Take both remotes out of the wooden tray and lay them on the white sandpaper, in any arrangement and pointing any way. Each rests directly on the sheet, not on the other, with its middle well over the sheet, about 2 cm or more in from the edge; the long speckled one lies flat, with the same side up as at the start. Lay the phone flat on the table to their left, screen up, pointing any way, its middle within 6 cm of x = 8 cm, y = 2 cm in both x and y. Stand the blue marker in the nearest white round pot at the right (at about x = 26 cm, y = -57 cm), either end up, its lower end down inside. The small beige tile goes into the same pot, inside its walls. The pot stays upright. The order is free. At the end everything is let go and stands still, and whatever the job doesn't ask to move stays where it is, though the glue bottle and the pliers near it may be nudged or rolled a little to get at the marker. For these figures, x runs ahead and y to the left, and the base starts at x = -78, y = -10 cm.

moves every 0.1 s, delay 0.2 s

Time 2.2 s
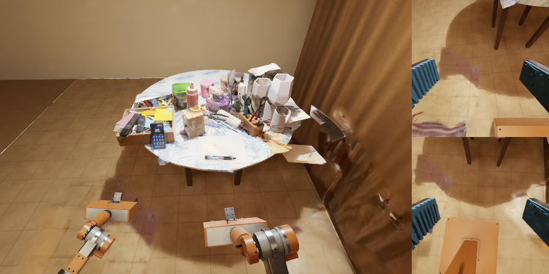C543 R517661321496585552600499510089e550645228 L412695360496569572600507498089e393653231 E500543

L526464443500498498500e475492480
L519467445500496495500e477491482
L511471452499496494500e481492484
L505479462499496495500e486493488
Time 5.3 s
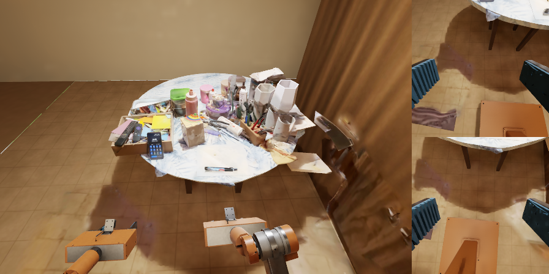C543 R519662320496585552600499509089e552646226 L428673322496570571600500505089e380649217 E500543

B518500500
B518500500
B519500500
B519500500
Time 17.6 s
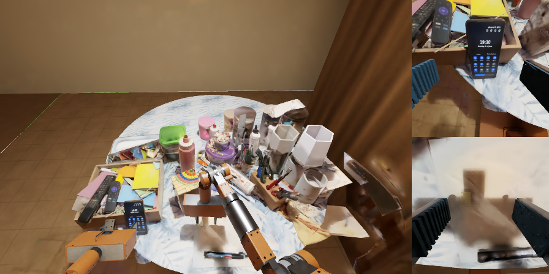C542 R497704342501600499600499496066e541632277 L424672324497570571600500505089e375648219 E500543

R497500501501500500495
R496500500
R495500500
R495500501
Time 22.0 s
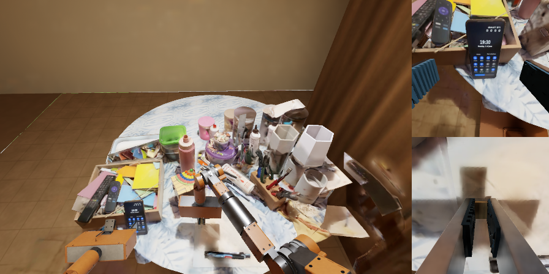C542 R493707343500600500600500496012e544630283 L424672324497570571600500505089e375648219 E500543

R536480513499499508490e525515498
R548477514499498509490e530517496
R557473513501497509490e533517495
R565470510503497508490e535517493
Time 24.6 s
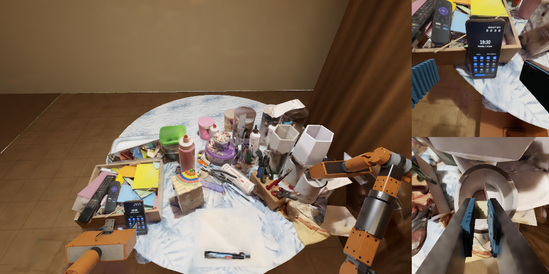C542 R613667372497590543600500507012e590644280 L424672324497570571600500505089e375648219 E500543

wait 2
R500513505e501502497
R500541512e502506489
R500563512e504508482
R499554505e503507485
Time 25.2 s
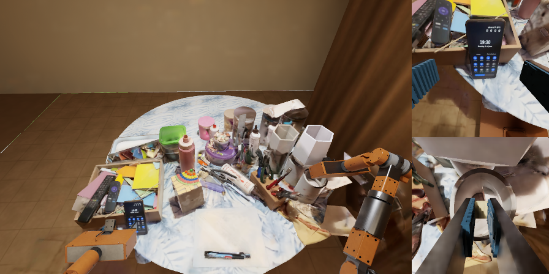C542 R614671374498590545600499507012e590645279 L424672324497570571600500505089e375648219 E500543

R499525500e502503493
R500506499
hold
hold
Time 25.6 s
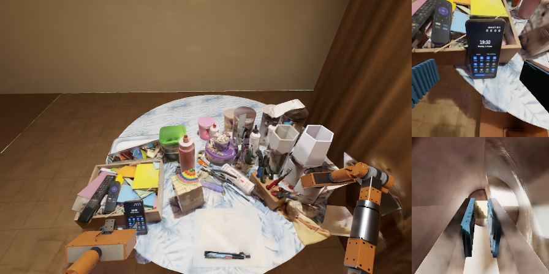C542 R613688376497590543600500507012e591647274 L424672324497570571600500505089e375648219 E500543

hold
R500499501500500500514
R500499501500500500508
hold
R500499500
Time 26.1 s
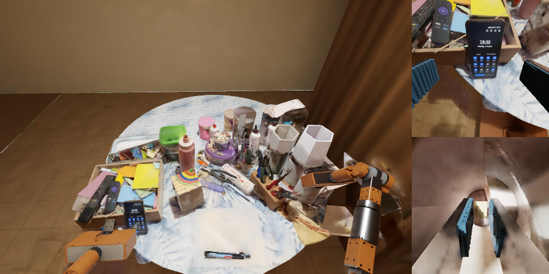C542 R613688376497590543600500507018e591647274 L424672324497570571600500505089e375648219 E500543

R500494498
R500489497
R501486497
R500486497
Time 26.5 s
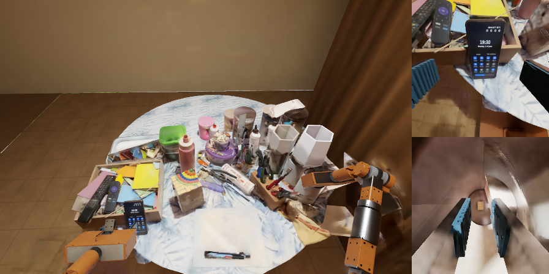C542 R613687376497590543600500507020e591647274 L424672324497570571600500505089e375648219 E500543

R500487497
R500487497
R500487497
R500487497
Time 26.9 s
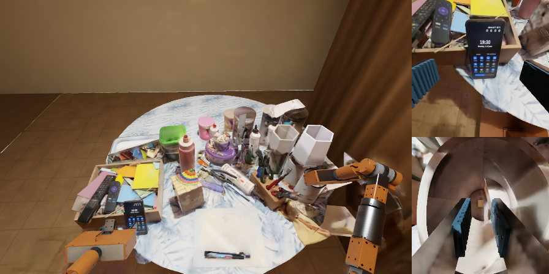C542 R613681374497590543600500507020e592647275 L424672324497570571600500505089e375648219 E500543

R500487497
R501486498
R501486498500500500510
R500486497500500500510
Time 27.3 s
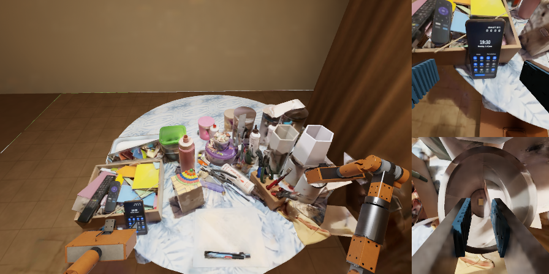C542 R613676373497590543600500507020e592646276 L424672324497570571600500505089e375648219 E500543

R500487497500500500525
R500488498500500500520
R500493499501500500512
R500497500
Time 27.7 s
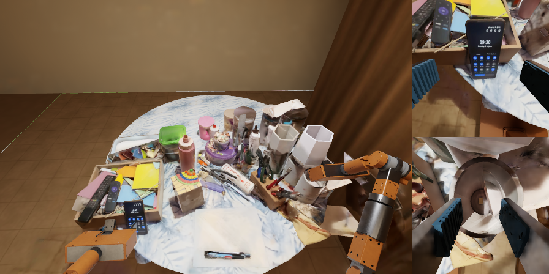C542 R613671371497590543600500507044e593645277 L424672324497570571600500505089e375648219 E500543

hold
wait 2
R497500498499502500500e498500500
R490499493498507501500e491501499
R481496487497512502500e483501497
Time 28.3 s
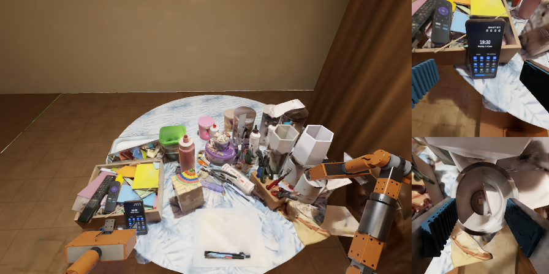C542 R613669371497590544600500506050e592645278 L424672324497570571600500505089e375648219 E500543

R473494481496517503500e476502496
R468491478496521504500e472501494
R467489476497523505500e471501493
R469487476499523505500e471500492
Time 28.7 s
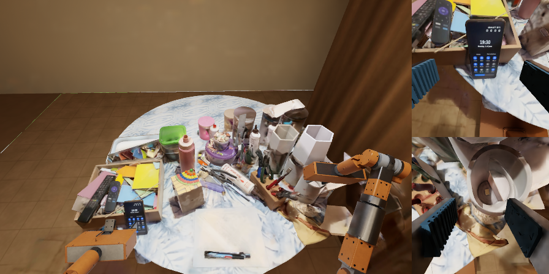C542 R605667365503592539599503484050e585646276 L424672324497570571600500505089e375648219 E500543

R473487478500521504500e474500492
R479489483500517503500e480499494
R487493490500510502500e488499497
R495497496500503501500e495500498
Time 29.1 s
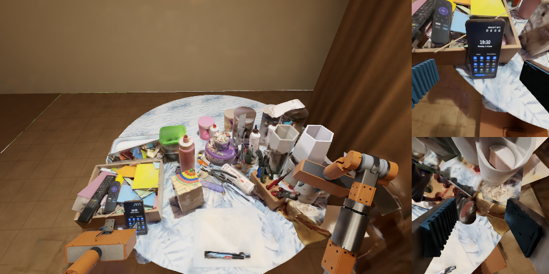C542 R594662355510593535587508452050e574646274 L424672324497570571600500505089e375648219 E500543

hold
hold
hold
hold
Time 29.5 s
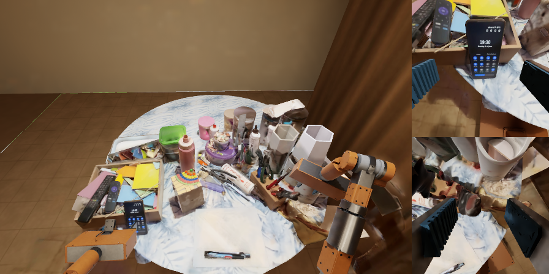C542 R591661353511593534585510447050e572646273 L424672324497570571600500505089e375648219 E500543

R498502499500501501500e498500498
R493508497499504502500e494501494
R487515493498507503500e490502490
R480521488497510505500e486502485
R474527484496513506500e481502481
R469531481495515506500e478501478
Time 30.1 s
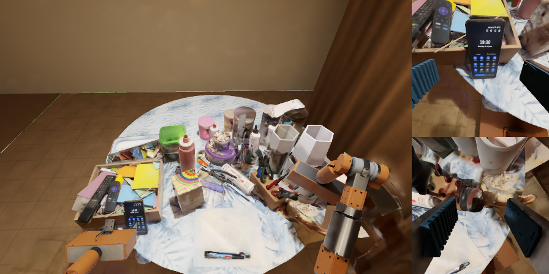C542 R588665351510594532579512440050e568646270 L424672324497570571600500505089e375648219 E500543

R464533477494517507500e476500475
R460534473493519507500e474499473
R458534470493519506500e472497471
R456532468494519506500e472495469
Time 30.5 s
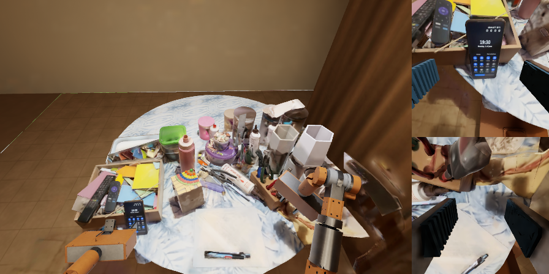C542 R574678343508597522561513422050e559647260 L424672324497570571600500505089e375648219 E500543

R455530465493520506500e472493469
R456528465493520505500e473491471
R456524466494519504500e475490472
R459520467494517504500e477489474
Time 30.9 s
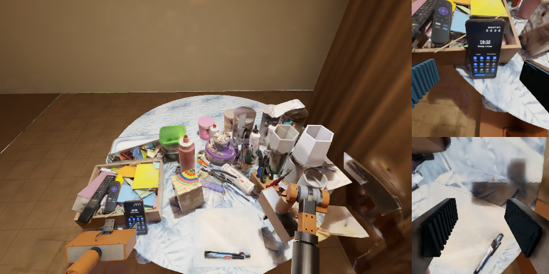C542 R557691330505599511533509406050e548645248 L424672324497570571600500505089e375648219 E500543

R463516470495516503500e479489477
R468513473496514502500e482490480
R473509478496511502500e486491484
R480506484497508501500e490493489
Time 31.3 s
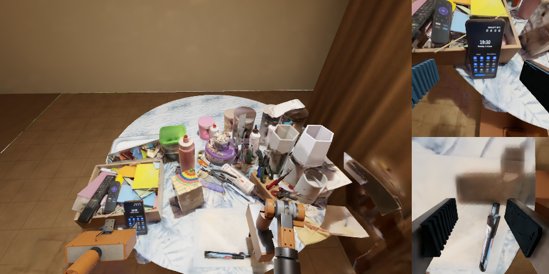C542 R540700317502600503507503400050e539641238 L424672324497570571600500505089e375648219 E500543

R488503491499504501500e494496493
R495502496e498498497
hold
hold
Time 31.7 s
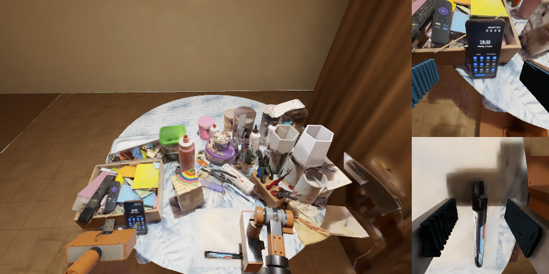C542 R533702311500600500498500400050e535638234 L424672324497570571600500505089e375648219 E500543

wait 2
R501505500
R502511501
R502508500e517511503
R502507500499500499493e521514503
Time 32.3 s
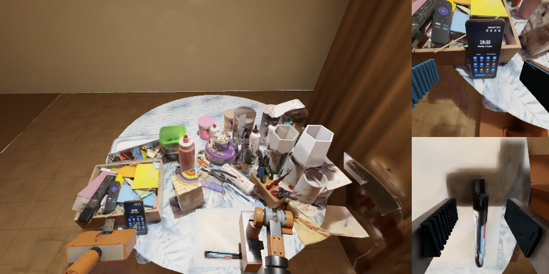C542 R533703312500600500498500400050e535638234 L424672324497570571600500505089e375648219 E500543

R503510501500500498493
R501509501
R501508499500500500494
R501508499500500500494e515509502
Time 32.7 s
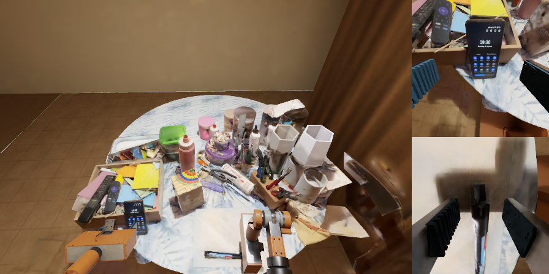C542 R534707312501600500497500400044e541642234 L424672324497570571600500505089e375648219 E500543

R500508500e517510503
R503507501
R501505500
R500504500
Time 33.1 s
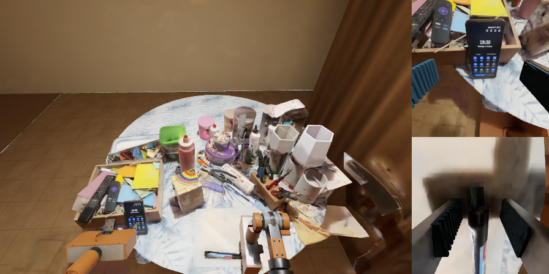C542 R534711311501600499497499400040e545644234 L424672324497570571600500505089e375648219 E500543

R500502500500500500461
R500501500500500500461e506503502
R500501500500500500471e506503502
R501500500500500500478
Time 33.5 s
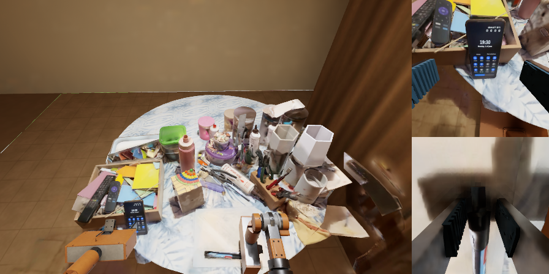C542 R534712311501600500497500400026e546645234 L424672324497570571600500505089e375648219 E500543

R501500500500500500478
R500500500500500500478
R500494500
R500488500
R500487500
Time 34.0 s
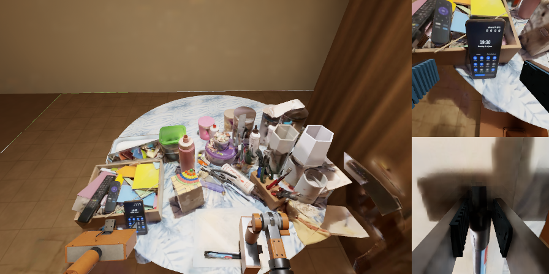C542 R534711311501600499497499400023e547645235 L424672324497570571600500505089e375648219 E500543

R500487501
R500492501e505503504
R499497501e506503503
hold
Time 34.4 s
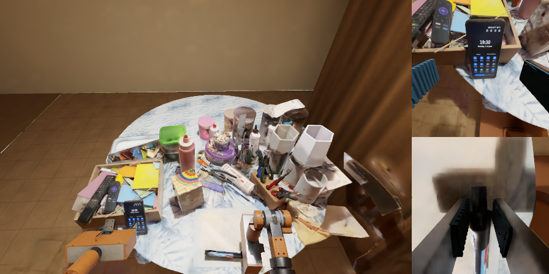C542 R534707311501600499497499400023e546645235 L424672324497570571600500505089e375648219 E500543

hold
hold
R509498507502499499490e507503501
R532490526510495497490e523510504
R560476549520490494490e544518506
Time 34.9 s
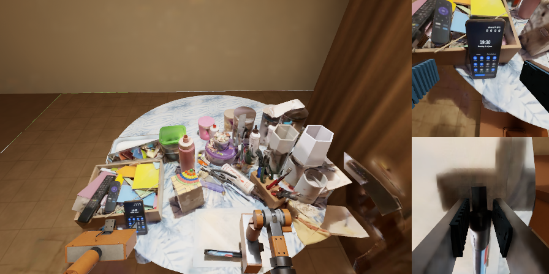C542 R534706312501600500497500400023e549646236 L424672324497570571600500505089e375648219 E500543

R579459562526485490490e563521508
R585439564530480486490e575519509
R579423557532477482490e582513508
R565415542530476480490e581506506
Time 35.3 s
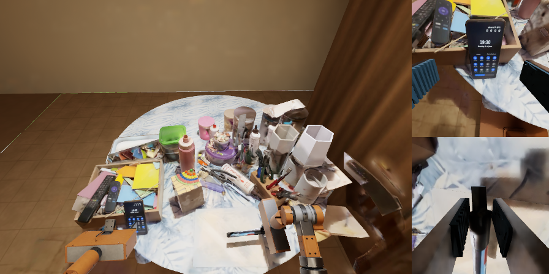C542 R560692333508595531517530406023e568652238 L424672324497570571600500505089e375648219 E500543

R546419527525477479490e572499505
R528435514519482482490e557496504
R513460505511488489490e535496502
R505485502504495496490e513498501
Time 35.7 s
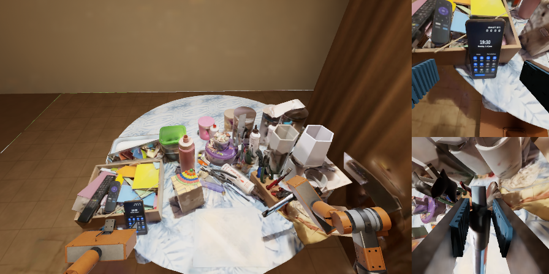C542 R583659349513570570557552437022e598655241 L424672324497570571600500505089e375648219 E500543

R502498501
hold
hold
hold
